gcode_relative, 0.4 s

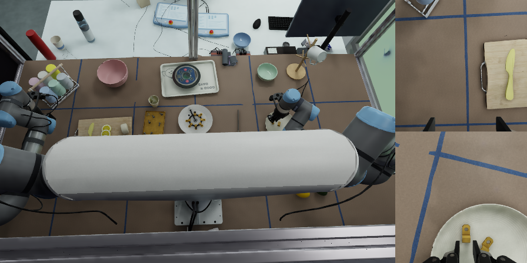R 449 -495 54, 0 -1 -100, 24 -97 1, 23. L 390 809 215, -13 2 -99, -4 -100 -2, 88. Camera -165 23 1438, 37 -2 -93, -4 -100 1

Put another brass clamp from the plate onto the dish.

T1 G91 G1 X0.7 Y0.5 Z-2.0 A0.1 B0.0 C-0.4 S28.2
T2 G91 G1 X0.0 Y0.0 Z0.0 A0.0 B0.0 C0.0 S87.7
